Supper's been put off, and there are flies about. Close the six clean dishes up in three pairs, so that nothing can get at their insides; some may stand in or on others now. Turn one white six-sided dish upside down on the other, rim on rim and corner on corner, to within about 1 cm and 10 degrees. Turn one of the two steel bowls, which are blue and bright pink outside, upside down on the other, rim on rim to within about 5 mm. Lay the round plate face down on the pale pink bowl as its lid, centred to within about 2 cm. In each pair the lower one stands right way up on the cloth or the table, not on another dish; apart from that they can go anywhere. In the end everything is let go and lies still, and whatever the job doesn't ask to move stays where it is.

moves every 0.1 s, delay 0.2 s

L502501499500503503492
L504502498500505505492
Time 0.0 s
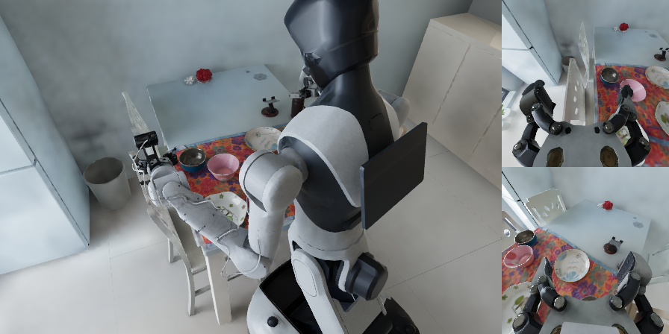C544 R549686567420526554556498583121e620716472 L420685455459527587590497543121e505712375

L505505494499508508487
L506506493498511510491
L506509492498512511487
L507510492499513512491e494491466
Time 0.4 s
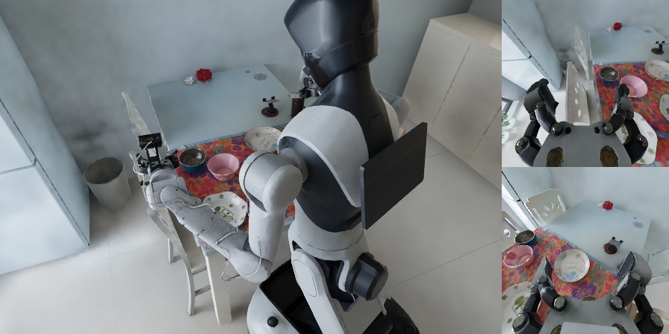C544 R549686567420526554556498583121e620716472 L422686454466524591594506534109e505712371

L507512491498512512487e493490465
L509517491496513512491
L509514492498513511487
L509516492498513511491e480469446
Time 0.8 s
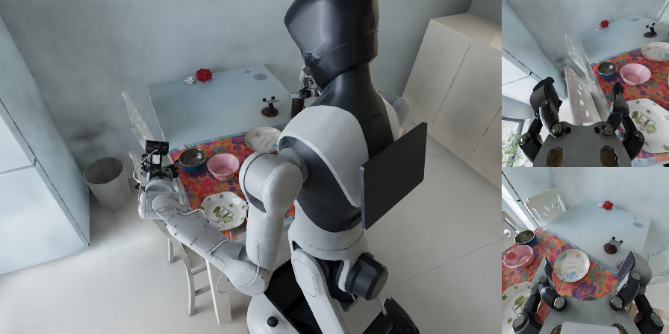C544 R549686567420526554556498583121e620716472 L425688451479519596596525516094e502708359

L510519492497514512486e479468454
L510521492496513512490
L509519492497513511487
L509516493498513511491e479472477
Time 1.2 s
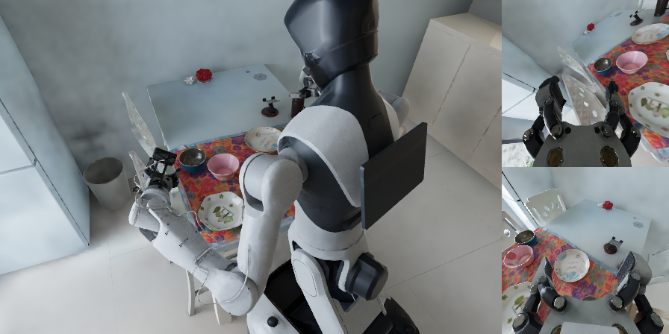C544 R549686567420526554556498583121e620716472 L429693449495518598590543497078e495698342

L508517493498513512487e475465474
L511521492497514512491
L510521491497513511487
L509519492497513511491e477470490
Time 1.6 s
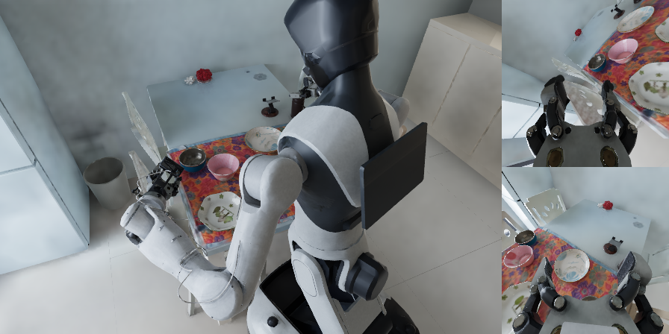C544 R549686567420526554556498583121e620716472 L433698446510520597578559480063e487687334

L508519492498513512486e476471493
L509522492497514512490
L509522492497513512487
L508519493498513512491
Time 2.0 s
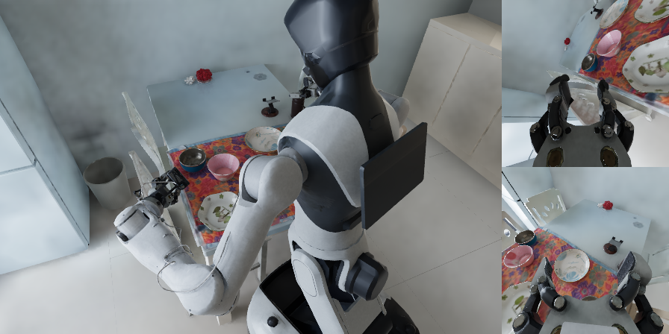C544 R549686567420526554556498583121e620716472 L437705443525525593560571465047e478677331

L508519493499513512487
L508520493499513513491
L508520493499513512489
L508520493499513512493
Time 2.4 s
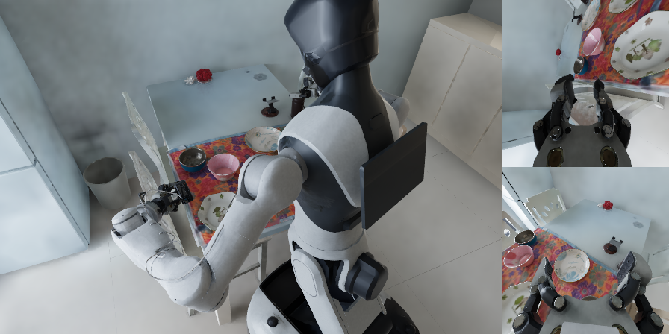C544 R549686567420526554556498583121e620716472 L440714440537533587538580453032e472672332

L507521494498513513500
L508521494498513512500
L508520494499513512500
L507521493499513512500
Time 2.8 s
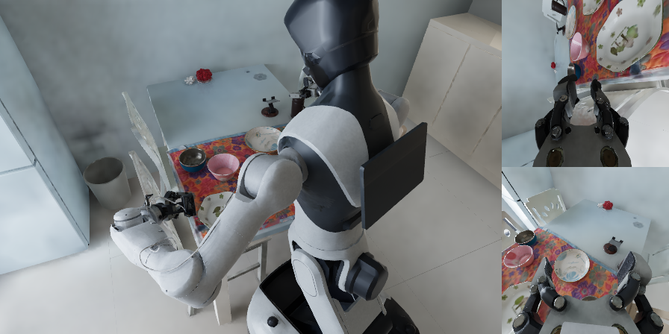C544 R549686567420526554556498583121e620716472 L444722437546542578513584447024e468670335

L507522493499513512500
L508523494499513513500e491495506
L508523494499513513500e492495505
L508523493499513511500
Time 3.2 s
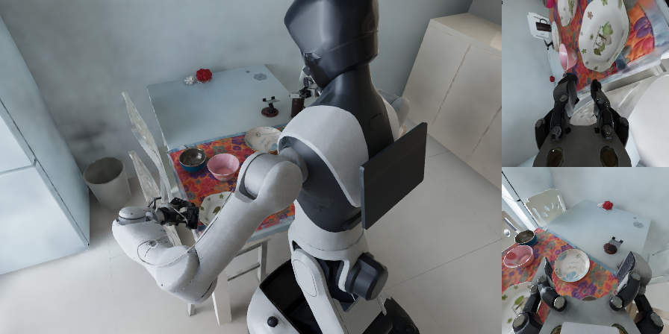C544 R549686567420526554556498583121e620716472 L447732434552553567486583446024e466671337

L505514497500508506500
L504511498500506505500
L503512497500506506500e496497502
L504511498500505505500e496496502
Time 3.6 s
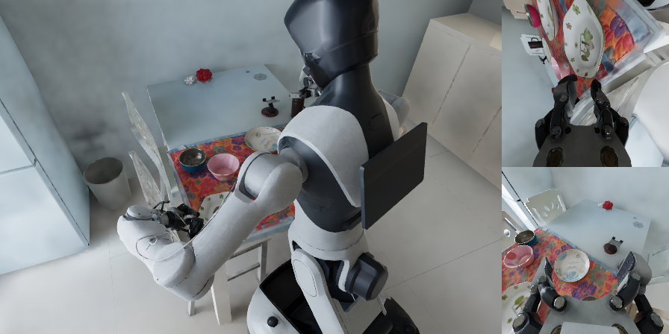C544 R549686567420526554556498583121e620716472 L450740431554561559467579448024e464670339

L503510498499505505500
L502507499499504504500
L502505500500503503500
L502506500500503503500
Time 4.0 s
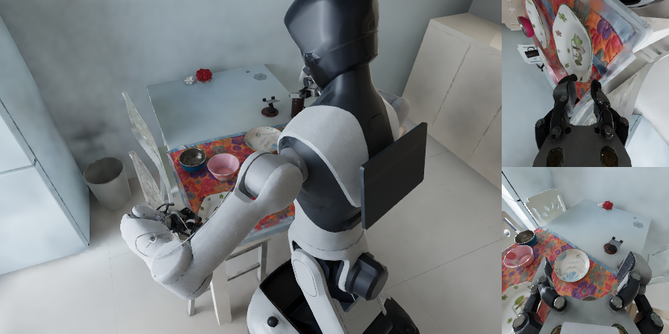C544 R549686567420526554556498583121e620716472 L451744430553565554458576451024e463670340

L503507499500503503500
L502506499500503503500
L502504500e496495502
Le496494502
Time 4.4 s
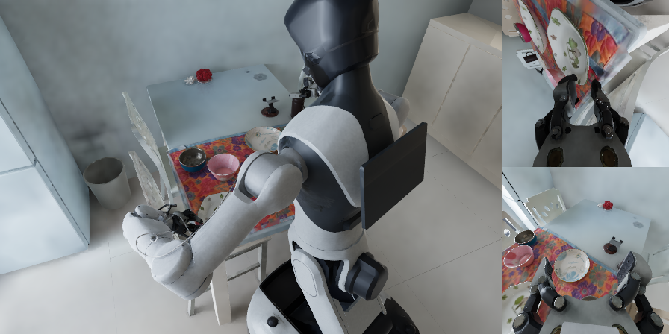C544 R549686567420526554556498583121e620716472 L452747429552568552452574452024e463670340

hold
hold
hold
L502504503
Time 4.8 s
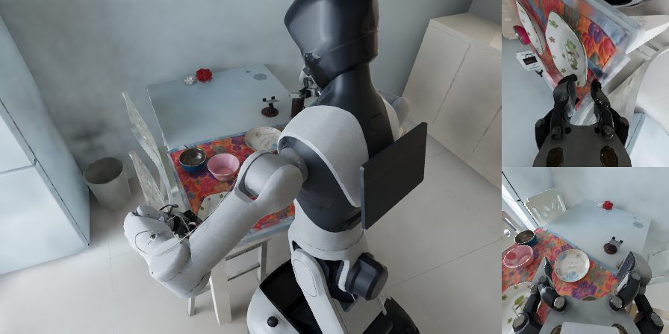C544 R549686567420526554556498583121e620716472 L452748429552568551451573452024e462669340

L505509504
L509516507501499500500
L511518509501498500500
L508512506
